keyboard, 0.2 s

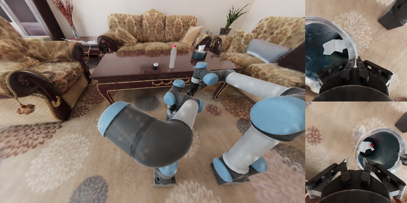R 358 557 688, 1 100 1, -80 1 -60, 51. L 181 628 555, 0 100 1, -80 1 -60, 5. Camera 972, 1 68 74, 100 -1 0

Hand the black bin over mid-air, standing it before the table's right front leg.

R> f29 x1 L> d1 x5
